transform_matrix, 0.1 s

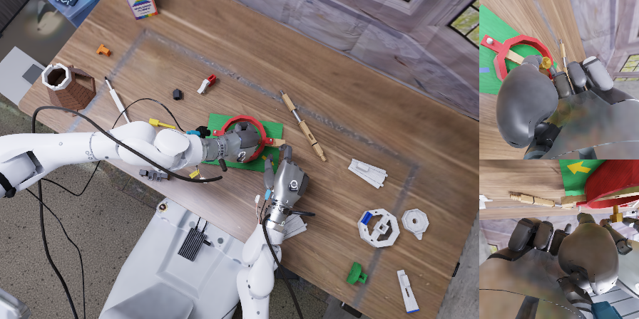R 559 -122 103, 58 46 -67, -80 45 -39, 23, tips -35 -150 236, -34 -182 238, -13 -152 139, 9 -147 136, 26 -157 126. L 568 -7 107, 72 26 -65, 34 -94 0, 22, tips -34 143 236, -34 174 236, -12 143 142, 9 141 144, 23 151 131. Camera 318 -134 956, 20 11 -97, 48 -88 0
right matrix: -0.116 -0.805 0.582 0.559 -0.767 0.445 0.462 -0.122 -0.631 -0.393 -0.669 0.103; gripper: 0.023; thumb: -0.035 -0.150 0.236; index: -0.034 -0.182 0.238; middle: -0.013 -0.152 0.139; ring: 0.009 -0.147 0.136; little: 0.026 -0.157 0.126
left matrix: 0.606 0.342 0.719 0.568 0.223 -0.940 0.259 -0.007 0.764 0.004 -0.645 0.107; gripper: 0.022; thumb: -0.034 0.143 0.236; index: -0.034 0.174 0.236; middle: -0.012 0.143 0.142; ring: 0.009 0.141 0.144; little: 0.023 0.151 0.131

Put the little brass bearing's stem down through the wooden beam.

right matrix: -0.115 -0.805 0.582 0.559 -0.767 0.444 0.463 -0.122 -0.631 -0.393 -0.669 0.103; gripper: 0.022
left matrix: 0.628 0.333 0.703 0.567 0.202 -0.943 0.265 -0.007 0.751 -0.024 -0.660 0.102; gripper: 0.000
